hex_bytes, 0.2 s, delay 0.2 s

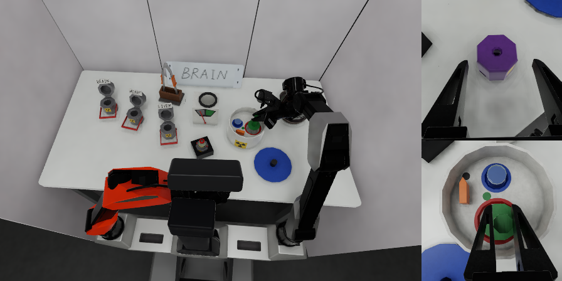R 196 755 512, -67 71 23, 33 0 95, 16. L 68 841 301, 53 52 67, 79 0 -62, 65. Camera 899, 2 88 48, 100 -2 0

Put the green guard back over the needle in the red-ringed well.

8067FE7FB800800800FFF8008008008008008005C1
